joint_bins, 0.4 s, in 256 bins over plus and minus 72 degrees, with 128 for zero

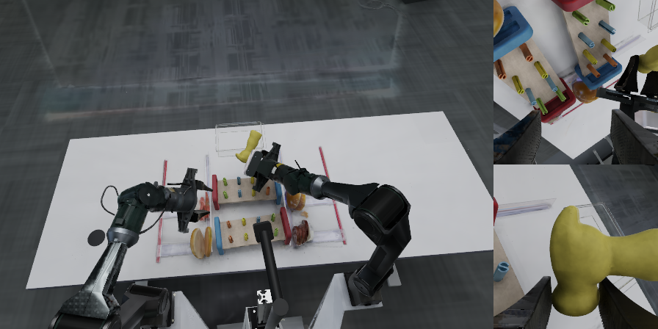R joints 37 100 -54 17 -9 -54, 394 -26 157, 70 44 -56, 71 -50 50, 37. L joints -13 63 -50 -36 57 -70, 223 130 251, 30 -55 -78, 84 -23 48, 54. Camera -145 31 1001, 53 -3 -85, -10 -100 -3

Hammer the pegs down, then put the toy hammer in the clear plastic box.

144 113 164 135 73 78 0 120 155 111 102 122 92 140
